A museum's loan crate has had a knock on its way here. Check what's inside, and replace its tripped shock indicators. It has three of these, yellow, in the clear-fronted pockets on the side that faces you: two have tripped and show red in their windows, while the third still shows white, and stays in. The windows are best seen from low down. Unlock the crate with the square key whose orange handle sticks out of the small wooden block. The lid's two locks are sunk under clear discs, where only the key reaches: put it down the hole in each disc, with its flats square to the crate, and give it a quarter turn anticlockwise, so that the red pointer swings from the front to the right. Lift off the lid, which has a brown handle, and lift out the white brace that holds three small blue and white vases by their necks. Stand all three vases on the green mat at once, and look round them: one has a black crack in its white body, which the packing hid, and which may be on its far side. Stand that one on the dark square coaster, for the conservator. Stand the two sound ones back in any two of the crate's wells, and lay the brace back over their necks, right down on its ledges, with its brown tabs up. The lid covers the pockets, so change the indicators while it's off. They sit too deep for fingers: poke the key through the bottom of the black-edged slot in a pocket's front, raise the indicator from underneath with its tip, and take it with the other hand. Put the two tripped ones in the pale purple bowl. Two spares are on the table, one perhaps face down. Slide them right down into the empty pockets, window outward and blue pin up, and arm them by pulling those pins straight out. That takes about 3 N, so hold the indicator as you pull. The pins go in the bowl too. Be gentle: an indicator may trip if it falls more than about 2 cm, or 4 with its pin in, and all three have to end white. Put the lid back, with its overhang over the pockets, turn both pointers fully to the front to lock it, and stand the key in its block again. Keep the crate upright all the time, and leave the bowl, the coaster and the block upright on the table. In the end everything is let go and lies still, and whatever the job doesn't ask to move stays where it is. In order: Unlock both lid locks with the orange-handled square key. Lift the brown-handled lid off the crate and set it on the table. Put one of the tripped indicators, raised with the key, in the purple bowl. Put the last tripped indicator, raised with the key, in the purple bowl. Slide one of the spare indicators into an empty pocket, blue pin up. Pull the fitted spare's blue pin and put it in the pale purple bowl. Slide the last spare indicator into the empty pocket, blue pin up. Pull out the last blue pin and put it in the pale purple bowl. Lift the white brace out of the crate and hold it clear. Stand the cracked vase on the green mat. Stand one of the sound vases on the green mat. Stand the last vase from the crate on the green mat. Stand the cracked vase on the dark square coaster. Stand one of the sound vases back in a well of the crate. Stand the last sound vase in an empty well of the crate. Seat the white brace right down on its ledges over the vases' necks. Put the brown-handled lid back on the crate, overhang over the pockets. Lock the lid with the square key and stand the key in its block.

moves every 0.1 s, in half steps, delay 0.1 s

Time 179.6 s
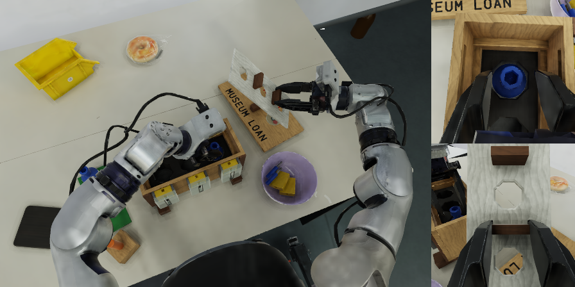C565 R528629340403520514514500599031e567612284 L497652316558577526541499409038e451606264

L501518503
L497512501
L498508499
L498506499500500500495
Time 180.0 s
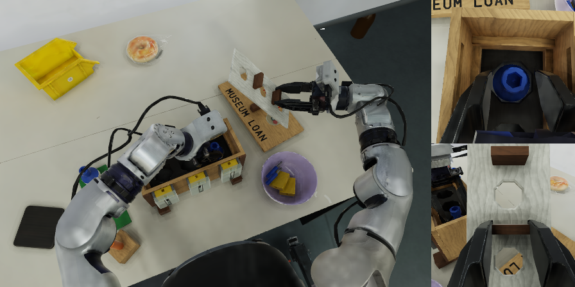C565 R528629340403520514514500599031e567612284 L497654317558577526541500409038e451607264

L498506499498498499495
L498506499498498499490
L498504499500500500490
L501502498500500500490
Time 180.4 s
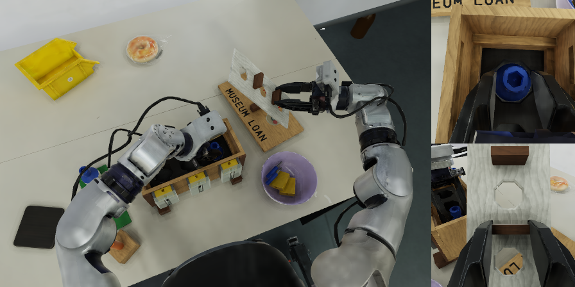C565 R528629340403520514514500599031e567612284 L497654317558577526542500409028e451607264

L500500500500500500490
L500500500500500500490
L500500500500500500490
L500500500500500500495
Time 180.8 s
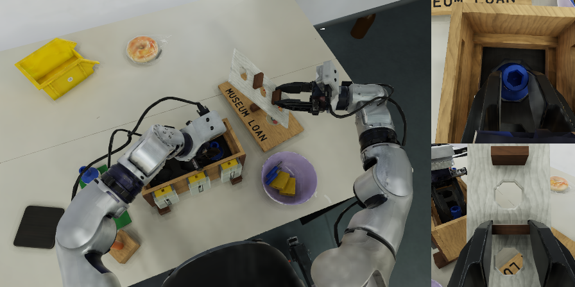C565 R528629340403520514514500599031e567612284 L497655317558577526542500409021e451607264

L500500500500500500495
L500496500500500500495
L500494500500500500505
L500482500
L500472500
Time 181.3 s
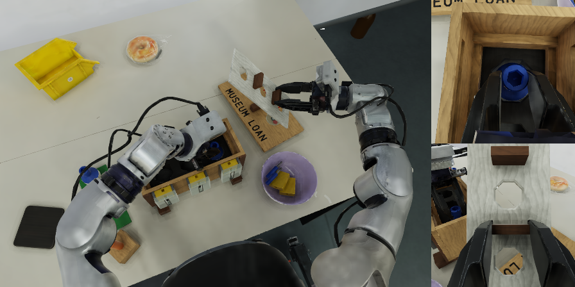C565 R528629340403520514514500599031e567612284 L497654317557577526542500409021e451606264

L497452501
L497438501
L499424502
L503416499
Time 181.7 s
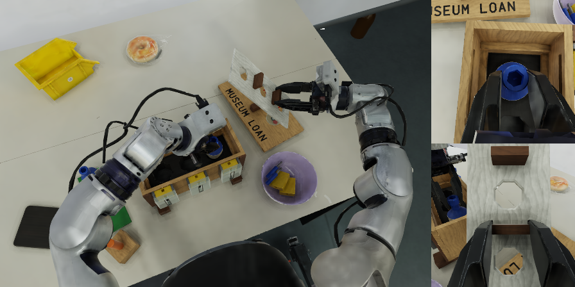C565 R528629340403520514514500599031e567612284 L497647317557578527542501409021e451602265

L503420499
L499428497
L497448501
L497464501
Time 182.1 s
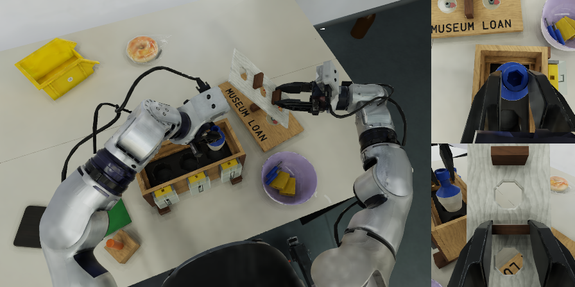C565 R528629340403520514514500599031e567612284 L497634317557578526541501409021e452595265

L499480502
L500488500
L500492500
L502492501
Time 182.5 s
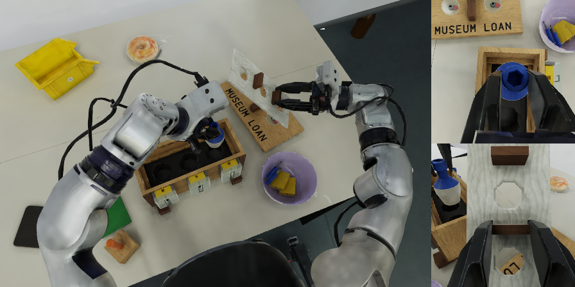C565 R528629340403520514514500599031e567612284 L497631317557578526542500409021e453593265

L502492501
L499492502
L499494502
L499496502
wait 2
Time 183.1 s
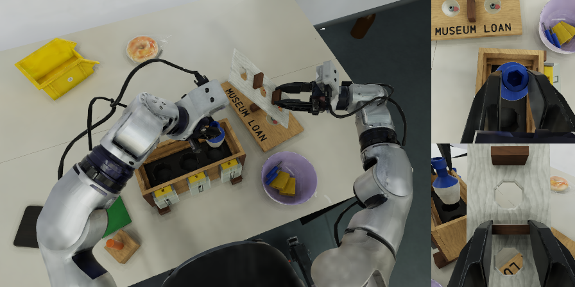C565 R528629340403520514514500599031e567612284 L497630317557578526542500409021e453593264

hold
L499496497502496501500
L495492496502492501500
L488486491505482504500
L486480486507476505500
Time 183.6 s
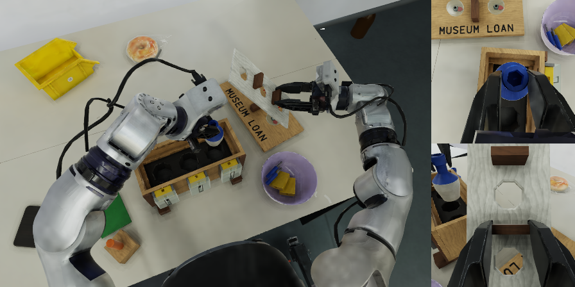C565 R528629340403520514514500599031e567612284 L496629317555577531547502412021e451592264

L482474480509470505500
L479474475509466505500
L471480470506470502500
L463484467504474499500
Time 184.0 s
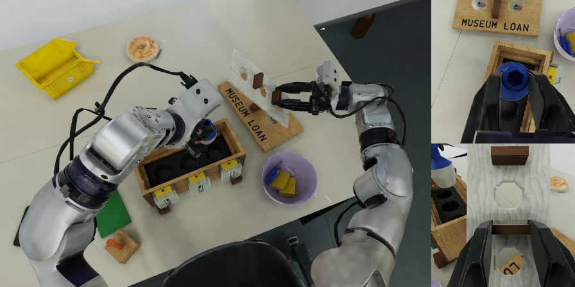C565 R528629340403520514514500599031e567612284 L492623314546576546563508423021e446592260

L442490460507478494500e443508453
L431494449506482489500e429508433
L420500441507482486500
L423508431504488482500
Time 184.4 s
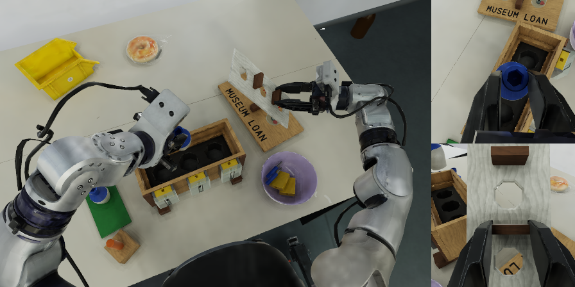C565 R528629340403520514514500599031e567612284 L479622308541572556574509434021e438594251

L413498434509486482500
L413494436511486483500
L416502444509484486500
L421512450508484490500e499476374
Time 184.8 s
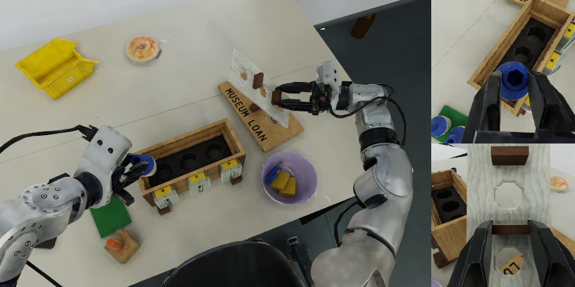C565 R528629340403520514514500599031e567612284 L461624295541567562583501444021e428597230

L430536457501484496500e514462397
L437556464496484501500
L447580470489482502500
L441596468485478505500
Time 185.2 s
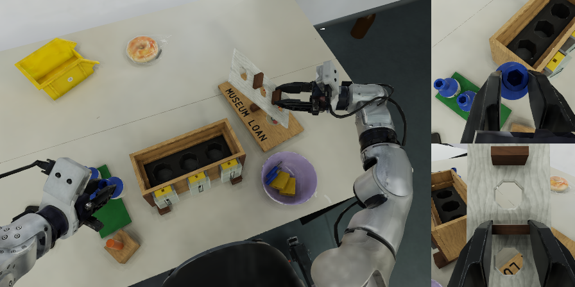C565 R528629340403520514514500599031e567612284 L446634285532569565590498457021e429592212

L446600472485480507500
L446600472485480507500
L463590480487486506500
L470582483490488505500
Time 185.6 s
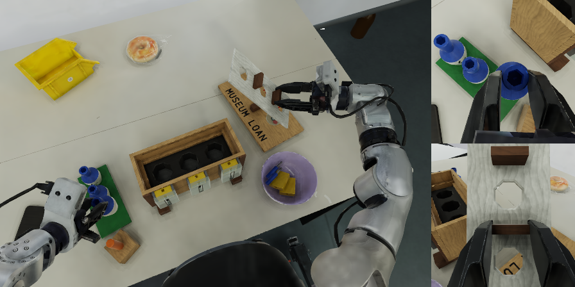C565 R528629340403520514514500599031e567612284 L439648281524574563594498466021e430592210

L483566487493494502500
L490556488495496502500
L493544491
L495536490
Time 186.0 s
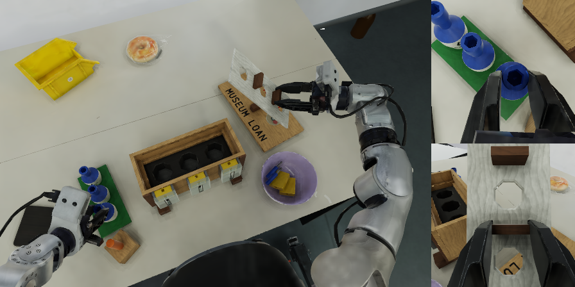C565 R528629340403520514514500599031e567612284 L437658281521576562595498469021e428597212

L495526490
L497520490
L499516491
L499514491
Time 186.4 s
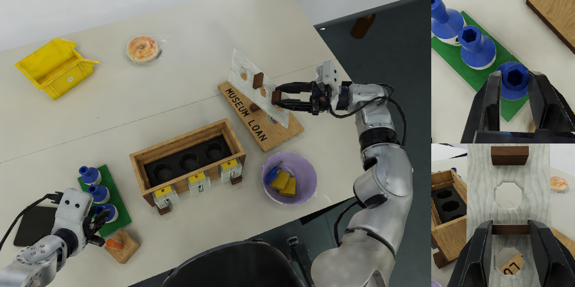C565 R528629340403520514514500599031e567612284 L436660281521576562595499470021e428599212

L500514489496500501518
L500514489496500501518
L499510491496500499511
L500506494
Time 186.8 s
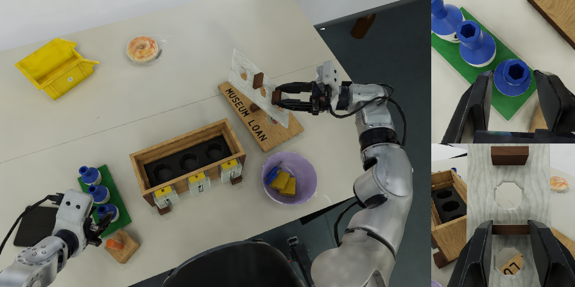C565 R528629340403520514514500599031e567612284 L436661280520576561595499470037e428599212

L501504496
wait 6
L500496500
L499490497
L497478497
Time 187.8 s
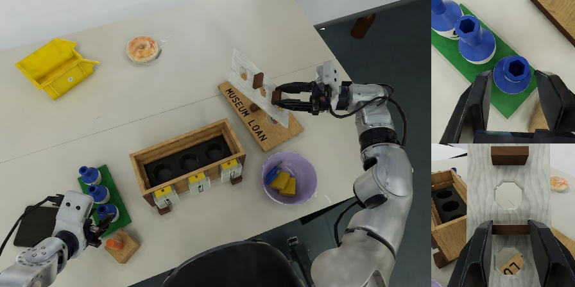C565 R528629340403520514514500599031e567612284 L436661279520577561595499470038e428598212

L496464494
L499458496
L501456496
L502464501503500499540
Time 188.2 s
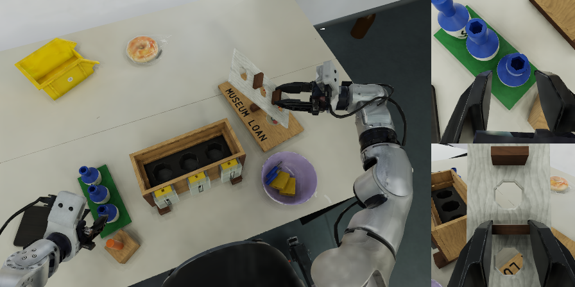C565 R528629340403520514514500599031e567612284 L435656278519578560595499470038e429594210

L500474500502500501540
L501484503502500501529
L499490502502500501510
L499494504
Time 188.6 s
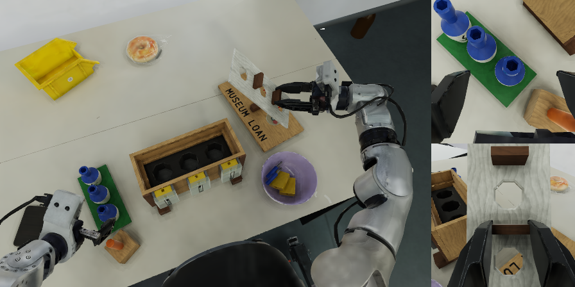C565 R528629340403520514514500599031e567612284 L435653277520577560595499470080e430591210

L497494503
L497494503
L497494503
L497494503
L497496503
hold
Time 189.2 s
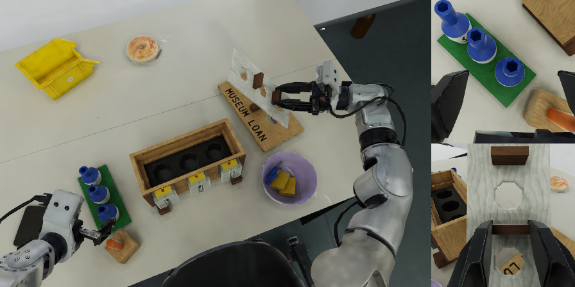C565 R528629340403520514514500599031e567612284 L435652277520577560595499470081e430591210

hold
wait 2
L499498504e500502500
L493494514504502499500e494512504
L483488530510502497500e491526507
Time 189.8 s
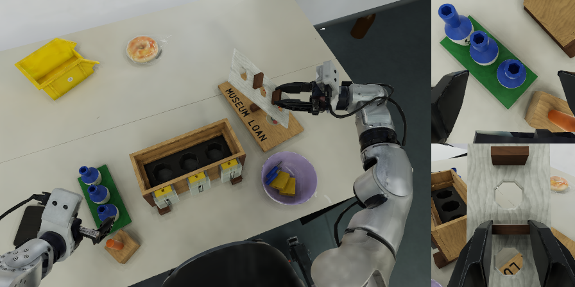C565 R528629340403520514514500599031e567612284 L435652278520576561595499470081e430591210

L468482541513500494500e485542512
L450476548516496491500e484556513
L434472546517488487500e486566514
L419476534516478478500e491572514
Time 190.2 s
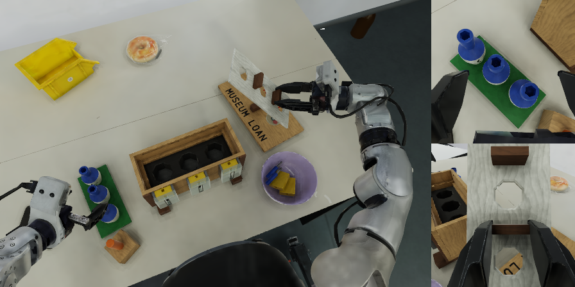C565 R528629340403520514514500599031e567612284 L429649287525568569595494471081e428601212

L409488516514468469500e498576512
L406504495511460457500e504578508
L413524475509456448500e511576506
L425540460505456440500e516570504
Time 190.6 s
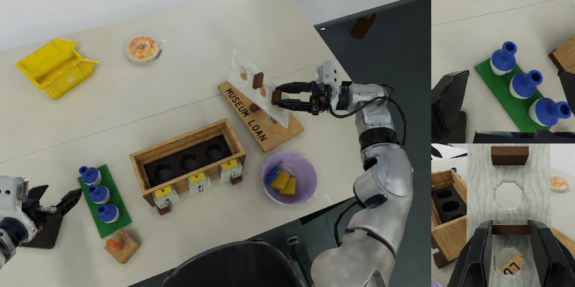C565 R528629340403520514514500599031e567612284 L417649289526557578596474488081e428613214

L446550450503460439500e518562502
L465554449502464443500e520552499
L482550455500472453500e517540495
L493532472501482468500e511524498
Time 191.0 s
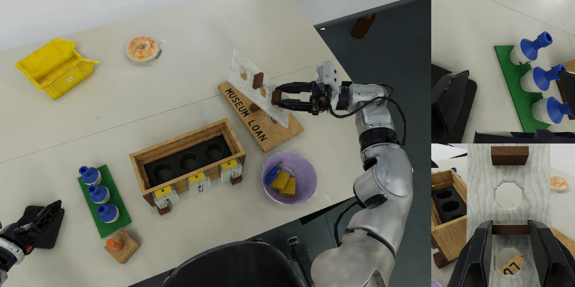C565 R528629340403520514514500599031e567612284 L409659281523544587578438511081e431625214

L498514487501494485500e504510499
L504506495
L507504498
L508502501
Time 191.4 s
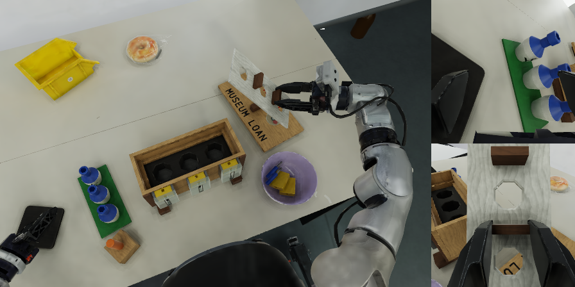C565 R528629340403520514514500599031e567612284 L408661279523542588573433514081e432627214

L508502501
L508502501
L506502502
L504502499
hold
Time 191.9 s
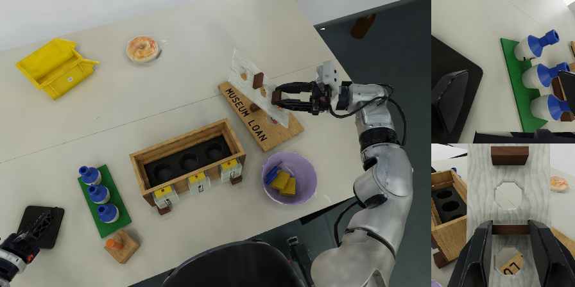C565 R528629340403520514514500599031e567612284 L409661279524542588573433513081e432627214

hold
hold
hold
L504498506498502506495
L507498511497506509495
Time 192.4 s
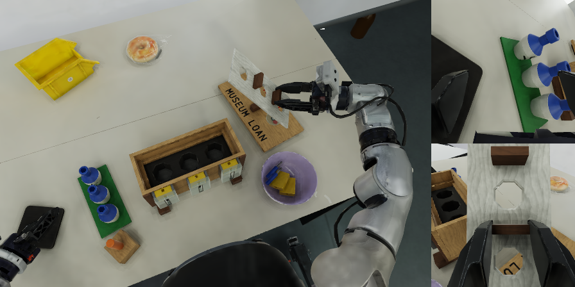C565 R528629340403520514514500599031e567612284 L409661279524543587574433512081e432627214

L516494525492514523490
L525494537486518533490
L534486553482526549490
L537484561479532558490
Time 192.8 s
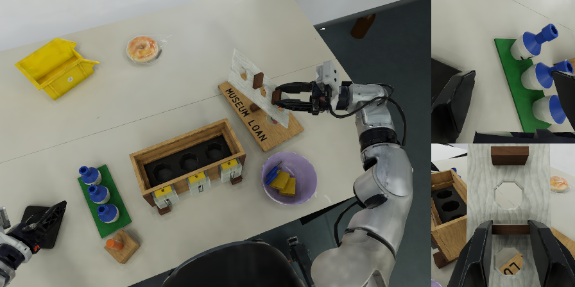C565 R528629340403520514514500599031e567612284 L413660284525550583583445508068e431626217

L539484563475534563490
L540490559473534562490
L533494550475528557490
L525498541478524549490
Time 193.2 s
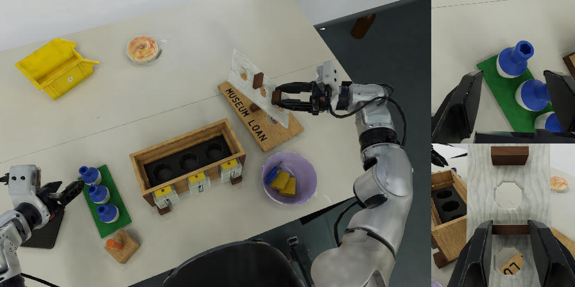C565 R528629340403520514514500599031e567612284 L420656296521568571597478492053e430623225

L514502526483516534490
L510504519489510524491
L501502509495504513495
L500496506499500508500
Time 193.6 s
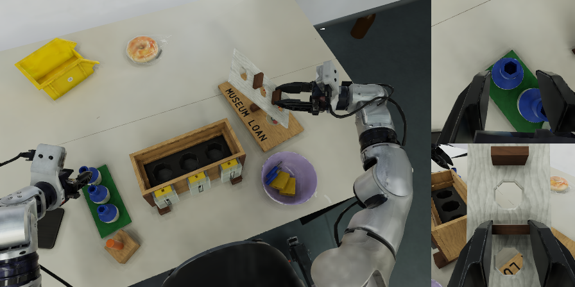C565 R528629340403520514514500599031e567612284 L422656300514577562598496483040e430619232

L496494505
L495492507
L495492507
L495492507
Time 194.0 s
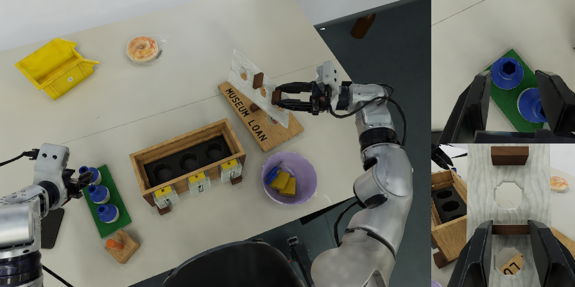C565 R528629340403520514514500599031e567612284 L423656300513578561598498482039e430619233

L494494504
L497494503
L497496501
hold
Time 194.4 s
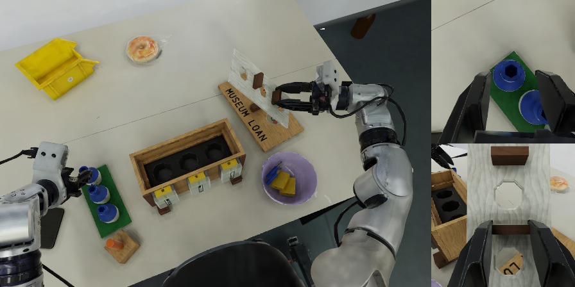C565 R528629340403520514514500599031e567612284 L422655301512578562599499483039e430619233

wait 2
L499504502
L501510503
L502518507
L502526507
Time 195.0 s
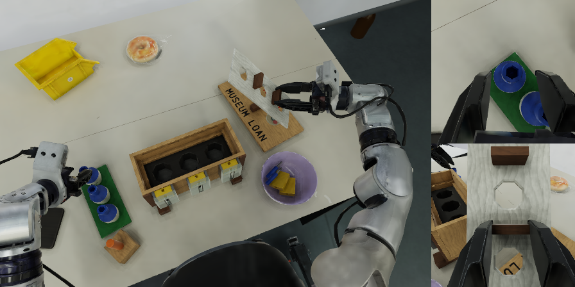C565 R528629340403520514514500599031e567612284 L422656302512577562599499483039e430620233

L498532506499498502500
L499532504
L499524502
L499518502
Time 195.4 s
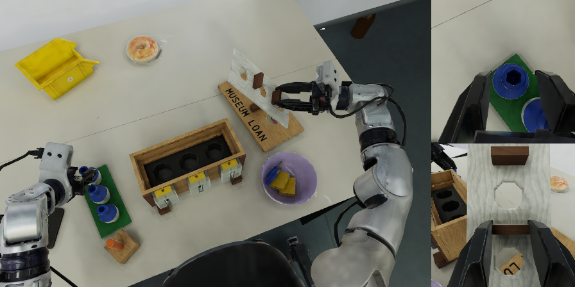C565 R528629340403520514514500599031e567612284 L422660303511577563599499484039e431622234

L500512500
L501510498
L501506496498500499495
L501506496498500499495
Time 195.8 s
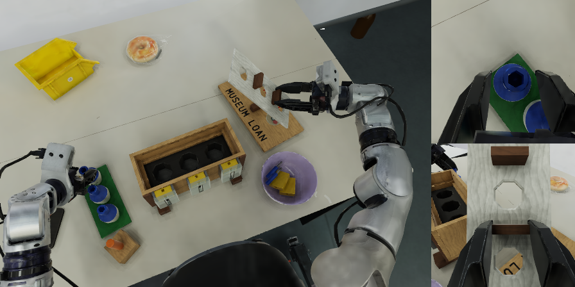C565 R528629340403520514514500599031e567612284 L422661303510577563599500484037e431622234

L501506496498500499490
L503506497498500499490
L503506497500500500490
L503504499500502500490
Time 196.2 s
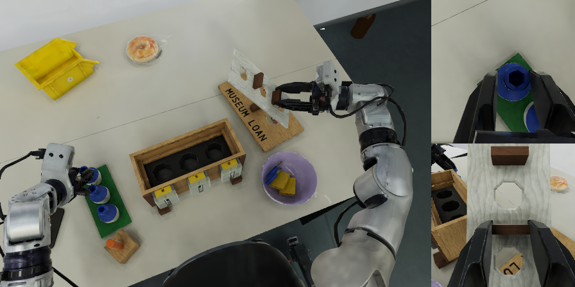C565 R528629340403520514514500599031e567612284 L422662303510577563599500485024e431622234

L502500501500502500490
L501496503500502500490
L499496502500500500495
L499498502502500501495
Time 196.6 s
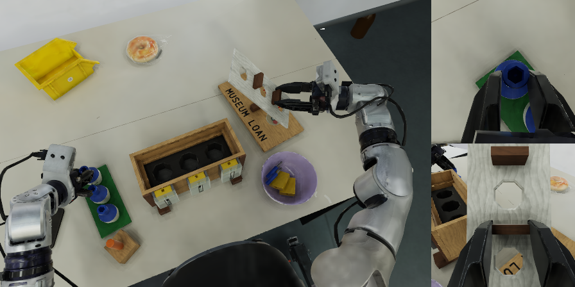C565 R528629340403520514514500599031e567612284 L422662303510578562599500484020e432623234

L497494501502500501495
L499490502500500500505
L500474500
L498458499
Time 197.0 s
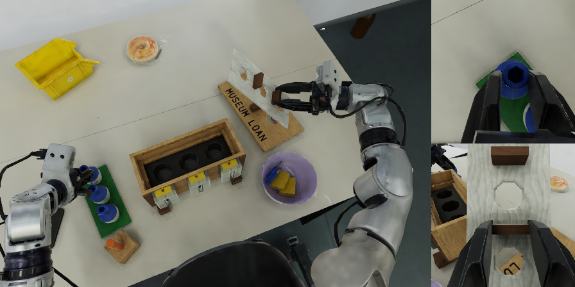C565 R528629340403520514514500599031e567612284 L422660303510577563599500484020e431621235

L499448497
L501444498
L501458498
L501472496
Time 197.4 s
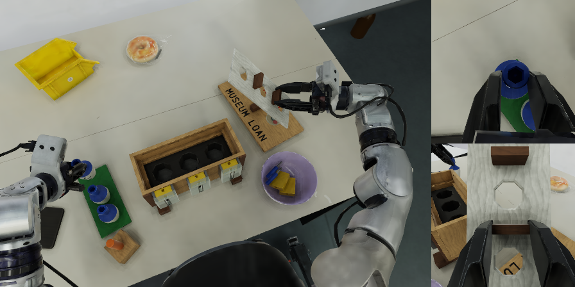C565 R528629340403520514514500599031e567612284 L421652304510577563599501484020e430618236

L501488496
L499494497
hold
hold
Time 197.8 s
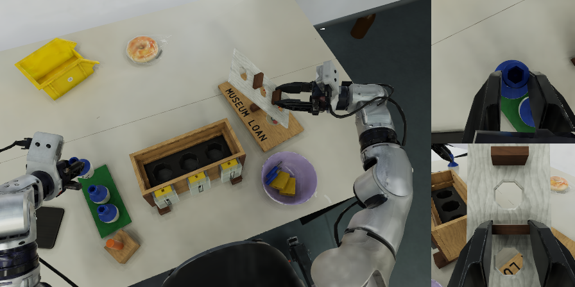C565 R528629340403520514514500599031e567612284 L422650303510578562599500484020e430616236

hold
hold
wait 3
L495500492500498500500
L487502484
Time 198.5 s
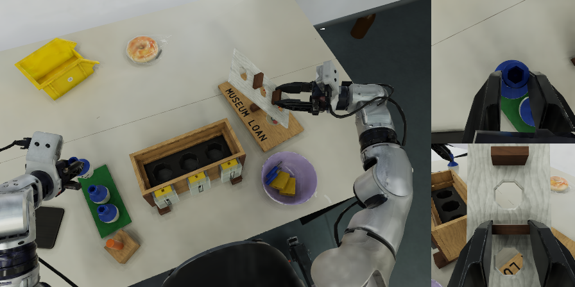C565 R528629340403520514514500599031e567612284 L421649303510578562599500484020e430616235

L469502467501490498500
L455502454503486499500
L438498437504480499500
L427494426504478499500
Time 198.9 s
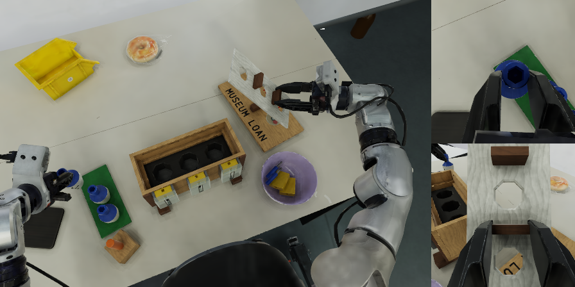C565 R528629340403520514514500599031e567612284 L415651295506579561600499492020e428616230

L424492423506476500500
L423492425508476501500
L432500437508478501500
L438502448508482501500
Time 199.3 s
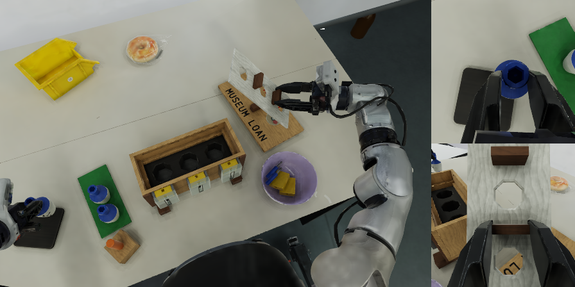C565 R528629340403520514514500599031e567612284 L400653279495579562600500509020e428615217

L457516465506488500500
L470526476504492501500
L484532490
L491536495
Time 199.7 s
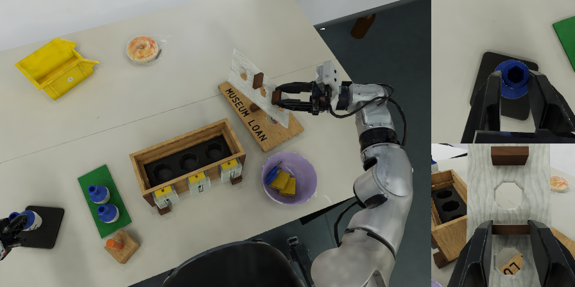C565 R528629340403520514514500599031e567612284 L395656274492577564599498514020e428616213

L493530495
L496528494
L496520492
L496516492
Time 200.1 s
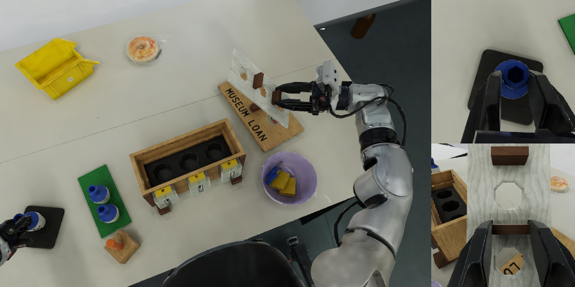C565 R528629340403520514514500599031e567612284 L395660275492576564599498514020e429619213

L496510492
L498510493
L498508493497500501518
L498508493497500501518
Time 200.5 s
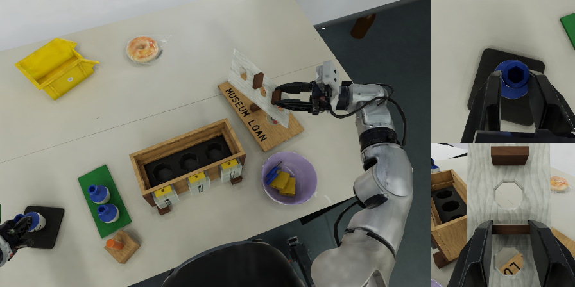C565 R528629340403520514514500599031e567612284 L395661275492576564599498514024e429619213

L499506496497500501511
L499504496
hold
hold
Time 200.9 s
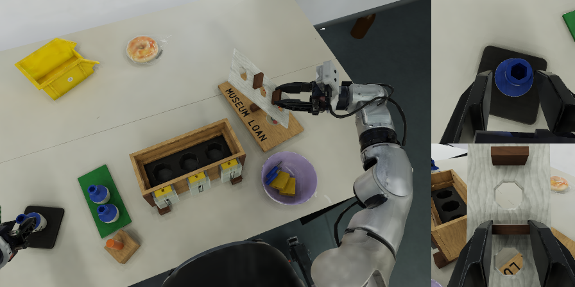C565 R528629340403520514514500599031e567612284 L394661274492577564599499514038e429619213

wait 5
L501494498
L501490498
L501474496
L501458496
